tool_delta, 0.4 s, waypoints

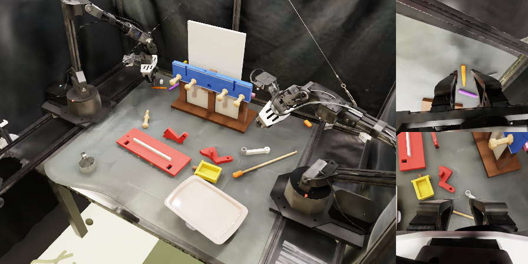R 197 641 745, -39 81 43, 72 -2 70, 24. L -211 828 1245, 0 100 1, 10 -1 99, 30. Camera 855, 0 68 74, 100 0 0

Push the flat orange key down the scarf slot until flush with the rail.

R500500500500500500501 L501499518500501500499
